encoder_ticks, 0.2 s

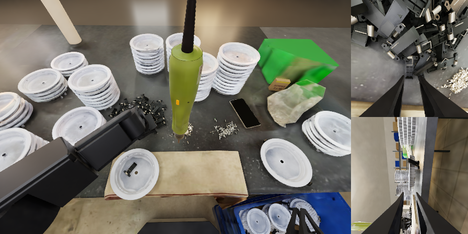R joints 33 17 -12 -113 -111 8 -8, 289 -365 37, 98 -21 0, 0 0 -100, 25. L joints 69 -21 -79 64 110 62 -46, 585 139 16, 18 -15 -97, 43 -88 22, 32. Camera 329 35 539, 54 -2 -84, -2 -100 1
2425,2244,1912,767,788,2143,1958,25,2833,1814,1155,2771,3304,2755,1524,32

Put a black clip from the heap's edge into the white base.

2425,2244,1912,767,788,2143,1958,26,2829,1811,1157,2772,3304,2759,1530,29
